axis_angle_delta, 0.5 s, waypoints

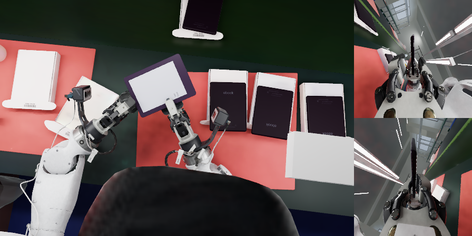R 372 43 206, 78 54 31, 37 0 -93, 9. L 364 142 201, 67 -69 26, -36 0 93, 32. Camera 184 0 1004, 18 2 -98, 12 -99 0

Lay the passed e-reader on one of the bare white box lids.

right position: 0.0 0.0 0.0; gripper: 0.0
left position: 0.9 -1.1 0.6; rotation: -0.82 -0.57 0.01 0.3; gripper: 2.8
